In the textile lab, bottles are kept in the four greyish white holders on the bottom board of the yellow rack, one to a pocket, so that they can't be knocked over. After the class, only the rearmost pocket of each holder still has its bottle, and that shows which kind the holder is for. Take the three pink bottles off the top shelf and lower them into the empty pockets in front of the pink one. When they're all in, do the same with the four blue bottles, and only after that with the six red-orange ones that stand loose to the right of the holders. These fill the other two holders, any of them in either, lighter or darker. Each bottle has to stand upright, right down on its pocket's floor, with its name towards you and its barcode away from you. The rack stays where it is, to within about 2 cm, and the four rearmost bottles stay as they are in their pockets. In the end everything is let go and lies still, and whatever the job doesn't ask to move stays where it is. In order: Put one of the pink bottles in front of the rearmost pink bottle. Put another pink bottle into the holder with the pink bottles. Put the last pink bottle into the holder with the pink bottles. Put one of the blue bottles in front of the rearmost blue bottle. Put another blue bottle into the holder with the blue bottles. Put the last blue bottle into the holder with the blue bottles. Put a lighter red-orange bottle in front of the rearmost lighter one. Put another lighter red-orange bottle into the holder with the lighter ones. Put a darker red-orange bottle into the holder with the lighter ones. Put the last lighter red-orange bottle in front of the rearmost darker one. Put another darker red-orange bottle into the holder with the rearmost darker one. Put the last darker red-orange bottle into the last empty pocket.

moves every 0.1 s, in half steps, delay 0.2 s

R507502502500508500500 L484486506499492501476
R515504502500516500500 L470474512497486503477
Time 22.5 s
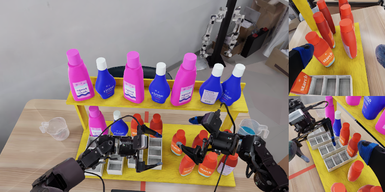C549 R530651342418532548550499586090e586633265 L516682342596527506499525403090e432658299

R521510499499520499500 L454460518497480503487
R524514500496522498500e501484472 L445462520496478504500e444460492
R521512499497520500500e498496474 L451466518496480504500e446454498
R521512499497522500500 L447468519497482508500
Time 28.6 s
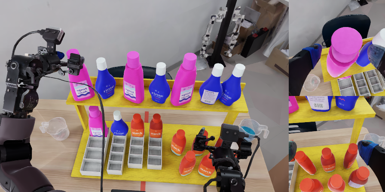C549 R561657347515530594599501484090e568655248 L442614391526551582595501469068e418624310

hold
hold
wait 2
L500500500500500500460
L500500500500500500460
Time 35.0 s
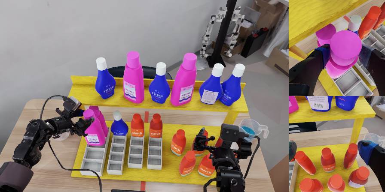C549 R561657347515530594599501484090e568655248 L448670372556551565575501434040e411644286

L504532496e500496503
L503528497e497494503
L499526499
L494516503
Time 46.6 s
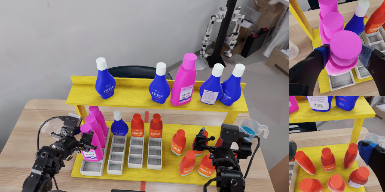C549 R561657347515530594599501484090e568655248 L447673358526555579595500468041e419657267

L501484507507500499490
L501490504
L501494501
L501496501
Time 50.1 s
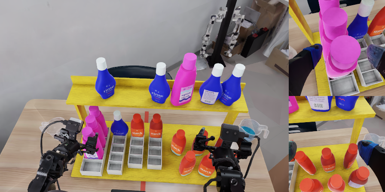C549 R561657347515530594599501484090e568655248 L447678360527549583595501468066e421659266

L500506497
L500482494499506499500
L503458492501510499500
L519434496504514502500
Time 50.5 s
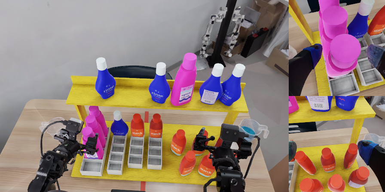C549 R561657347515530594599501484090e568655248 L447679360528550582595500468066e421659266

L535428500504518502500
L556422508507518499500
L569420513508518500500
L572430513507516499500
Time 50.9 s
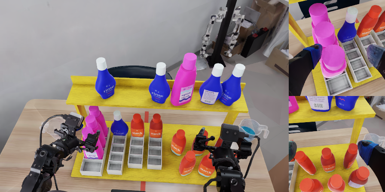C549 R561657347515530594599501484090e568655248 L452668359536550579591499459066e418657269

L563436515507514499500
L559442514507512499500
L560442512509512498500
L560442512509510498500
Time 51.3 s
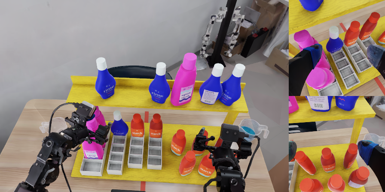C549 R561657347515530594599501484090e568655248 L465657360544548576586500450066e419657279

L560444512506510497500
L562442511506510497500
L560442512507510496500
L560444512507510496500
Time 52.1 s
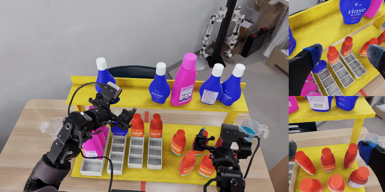C549 R561657347515530594599501484090e568655248 L487640364555544571579500439066e430655301

L560444512506508497500
L560446512504508496500e531460548
L559446511506508497500e528456545
L556446511506508497500
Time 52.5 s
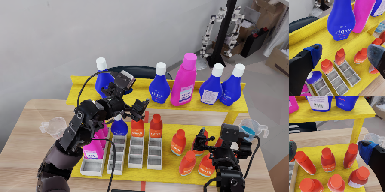C549 R561657347515530594599501484090e568655248 L498631366559542569576500435066e437650311

L559444511506508497500
L560446512504508496500
L562448511504508496500
L557456515504508496500
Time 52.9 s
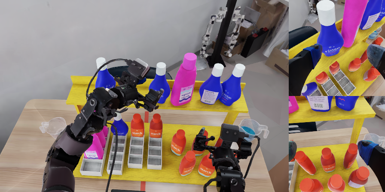C549 R561657347515530594599501484090e568655248 L509622368564540566572501431066e444643318

L549464515506506497500e523460519
L538474514504504499500e514464515
L521482511
L517486512501502499500
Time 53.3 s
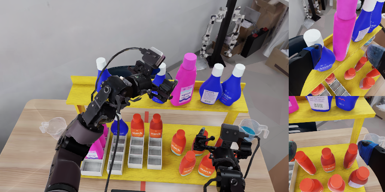C549 R561657347515530594599501484090e568655248 L519616371567537564569501428066e451637322

L518492513
L518494513501502499500
L515494511
L514494509501502499500e497484506
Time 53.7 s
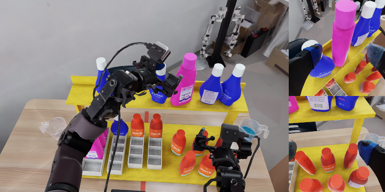C549 R561657347515530594599501484090e568655248 L522614374568537564568501427066e453633324

L512494510e494482505
L508494512503500500500
L502494514
L504496507
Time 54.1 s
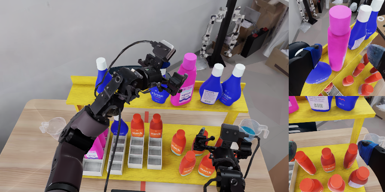C549 R561657347515530594599501484090e568655248 L526613374570536562566500425066e454631324

L503498503
hold
hold
hold
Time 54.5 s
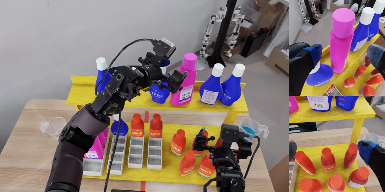C549 R561657347515530594599501484090e568655248 L526613376570535563567501426066e455630325

L518500516
L533502530
L534504525
L530500518
L526500517e511476503
L523500516e507474505
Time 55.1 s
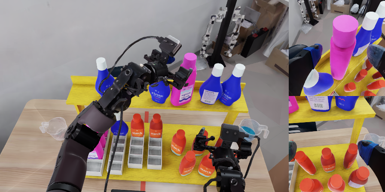C549 R561657347515530594599501484090e568655248 L531614381569535563567500426066e458628325

L516498515
L512496513
L514498509
L512500508
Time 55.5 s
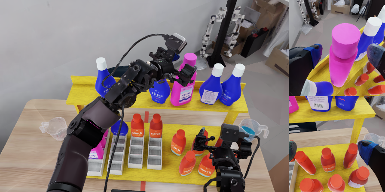C549 R561657347515530594599501484090e568655248 L534614384569535563567501426066e461624326

L512500508e501482501
L512500508e499480501
L501496507
L497494506
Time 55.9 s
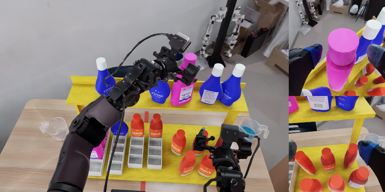C549 R561657347515530594599501484090e568655248 L537615385570535562566500425066e463623326

hold
hold
hold
hold
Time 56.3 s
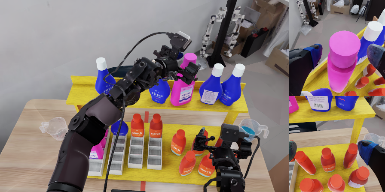C549 R561657347515530594599501484090e568655248 L537614386569535563567501426066e463621326

L500500500501502499460
L500500500501502499460
L500502500500500500460
L499502501500500500460
L500500500500500500460
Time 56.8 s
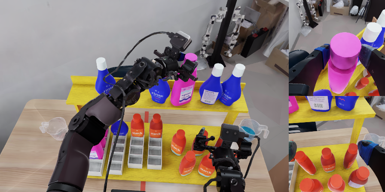C549 R561657347515530594599501484090e568655248 L538614386570534563566501425040e463621326

L500500500500500500460
L500488500
L500476500
L503474483
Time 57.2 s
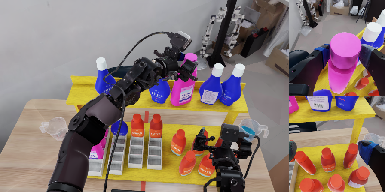C549 R561657347515530594599501484090e568655248 L538614386570534563566501425040e463621326

L511468462501498499490
L505464449
L494458446506502495490e465486503
L466460455507500496490e446486504
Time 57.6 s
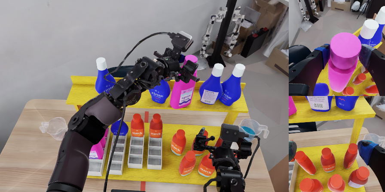C549 R561657347515530594599501484090e568655248 L537613384568539563568500427040e463620326

L448458464510498496490
L436456475512496495490
L434460476509498495490
L430466483506500495490
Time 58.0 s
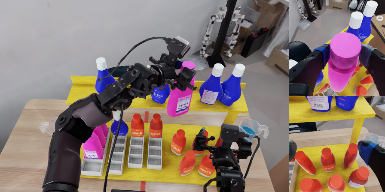C549 R561657347515530594599501484090e568655248 L534611373568540561567500426040e455619326

L427466489507500493490
L424468500507498493490
L423472505507498493490
L424474515507500493490
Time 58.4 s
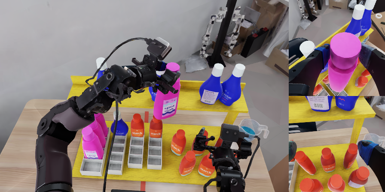C549 R561657347515530594599501484090e568655248 L520608368569539560566500425040e443621324

L426478523506502495490e469526485
L431482534506500495490e481526488
L435488544505500493490
L444494549505502493490
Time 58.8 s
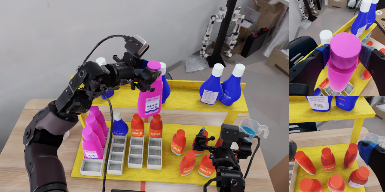C549 R561657347515530594599501484090e568655248 L506607369571539559563501422040e435624321

L448490556503502492490
L459490559505502490490e514506506
L468490557505502490490e522504509
L487488536503502492490
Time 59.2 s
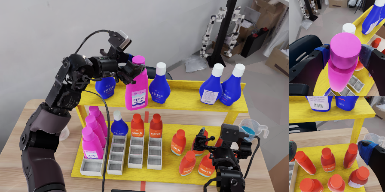C549 R561657347515530594599501484090e568655248 L496610379572539557561502421040e432626320

L500488527503504492490
L503482527506506492490
L500480530506504492490
L503478524507504493490
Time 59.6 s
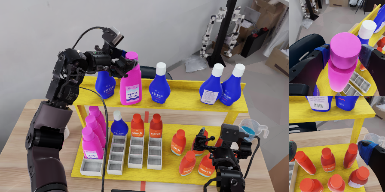C549 R561657347515530594599501484090e568655248 L491612387573540556561501420040e435627321

L507476513507502493490
L506482503506500495490
L507488499506502495490
L507494499506502495490e507514502
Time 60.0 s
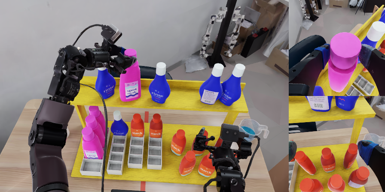C549 R561657347515530594599501484090e568655248 L490614392574539555560501420040e437625322

L506498497505502493490e507516499
L507504499503502494490
L507508499
L506504497
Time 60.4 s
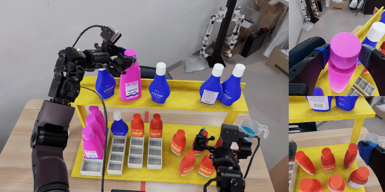C549 R561657347515530594599501484090e568655248 L490614392574536556560501420040e437627322

L504504499
L503504500
L503502500
L504502499
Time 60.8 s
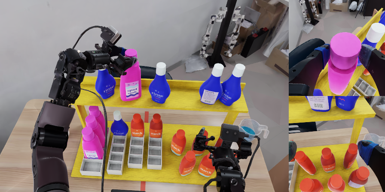C549 R561657347515530594599501484090e568655248 L490613392575535556560502420040e437628322

L504502499
L503502500
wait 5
L501502499500500500527
L501502499500500500527
L500502500499500501524
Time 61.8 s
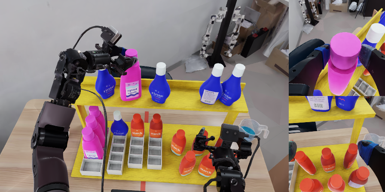C549 R561657347515530594599501484090e568655248 L491613392575534556559501420041e438628322

L496496501500500500506
L496496501
L496496501
L496496501
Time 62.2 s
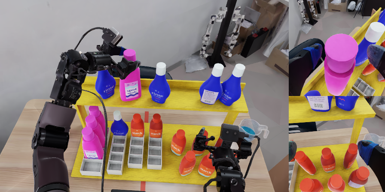C549 R561657347515530594599501484090e568655248 L492615391576535555559501419066e438628322

L478490491500490500500
L458486481500482500500
L452488468500476503500
L453502464497472506500
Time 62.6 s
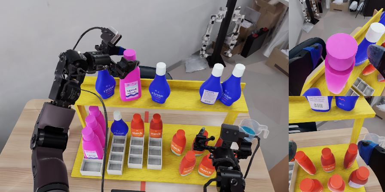C549 R561657347515530594599501484090e568655248 L491614391574535557561500421066e437628321

L470506462495468507500
L477508469493462510500
L498508483491466511500
L511508498491468511500
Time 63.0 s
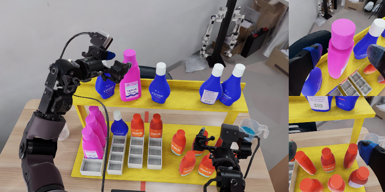C549 R561657347515530594599501484090e568655248 L483612384558538572578499437066e430631317

L525502515491474508500
L533498521494482505500
L525498518496488504500
L518500516
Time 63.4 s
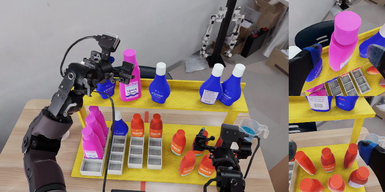C549 R561657347515530594599501484090e568655248 L483614384540546579589500455066e432629319

L512500519499496501500e508480506
L509500519e505480506
L508498514499498501500
L508496514
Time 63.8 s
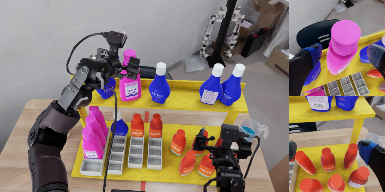C549 R561657347515530594599501484090e568655248 L487615388534550580592501461066e437625322

L509500513500498500500
L509500513500496500500
L508500512
L505498506
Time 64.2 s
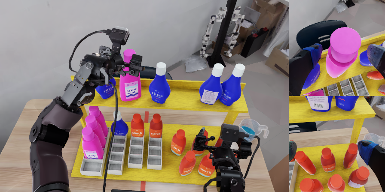C549 R561657347515530594599501484090e568655248 L488614391532550580593501462066e439623323

hold
hold
hold
L501500501500500500460
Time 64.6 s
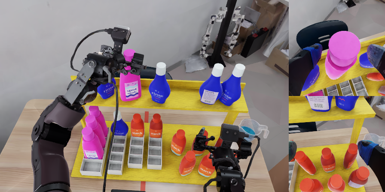C549 R561657347515530594599501484090e568655248 L489614392532550580593500463066e440623323

L501500501500500500460
L500500500500500500460
L500500500500500500460
L500500500500500500460
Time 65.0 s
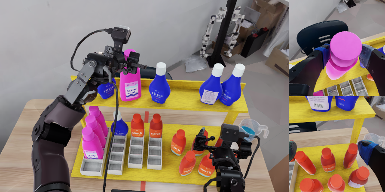C549 R561657347515530594599501484090e568655248 L489614392532550581593500463040e440623323

L500500500500500500460
L500488500
L500476500
L498470483500502500490
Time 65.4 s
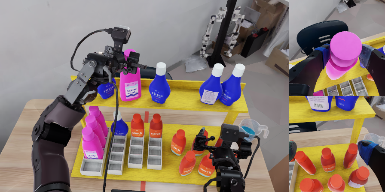C549 R561657347515530594599501484090e568655248 L489614392532550581593501463040e440623323

L496464466503506500490
L488458449507510499490
L478452444510508496490
L470462441510506496490e442488475
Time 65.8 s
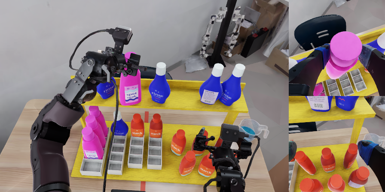C549 R561657347515530594599501484090e568655248 L490614387534555576591501459040e438621323

L470476438507506496490e436490469
L463488442509506498490
L458492446511506498490
L460508447509506498490
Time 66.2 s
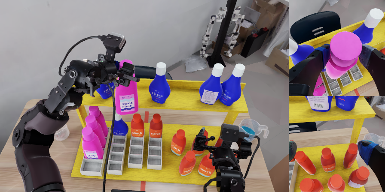C549 R561657347515530594599501484090e568655248 L486611374540555574588500452040e429621318

L458518449506504497490
L458524454506504497490e444522443
L456526459506504497490e443522435
L452530466507502499490
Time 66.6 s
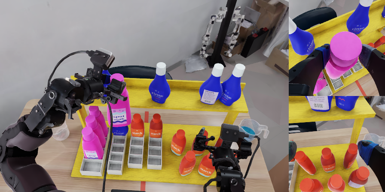C549 R561657347515530594599501484090e568655248 L480615362545554571584500446040e420625311

L450532467506502497490
L452538468506502497490
L452544471504500499490e464520408
L450550475501500501490e470512405
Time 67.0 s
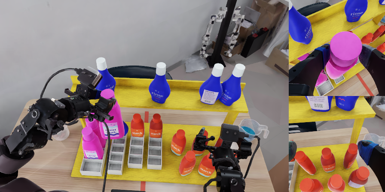C549 R561657347515530594599501484090e568655248 L474622354550552569581499442040e411629299

L453556476500502500490
L454564474499502501490
L454568474500504500490e514570421
L453578473500506500490e533598426
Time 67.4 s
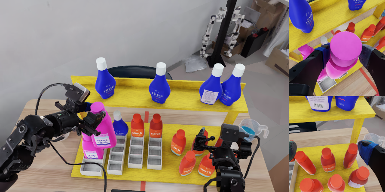C549 R561657347515530594599501484090e568655248 L467630349552551569580500439040e405631283

L449586474
L448588480495500494490
L458578487493500493490
L466562496499500493490
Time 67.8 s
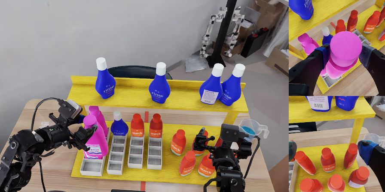C549 R561657347515530594599501484090e568655248 L458643344554552566576504435040e409645270

L472552502503502492490e528530469
L484528504502500493490
L487524507502500493490
L491522508506504495490
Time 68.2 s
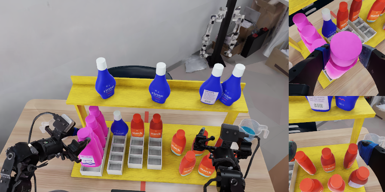C549 R561657347515530594599501484090e568655248 L452656343556553564574502433040e414652262

L487528509503500494490
L494512505503500494490e490486493
L501500507506502492490e483478494
L498504507504504496490
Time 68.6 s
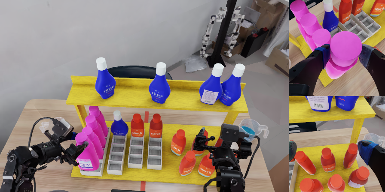C549 R561657347515530594599501484090e568655248 L448665344556554563574500433040e417654261

L495510507
L498502507506502497490
L501492510509502495490e482478501
L500494511506500495490e477470502
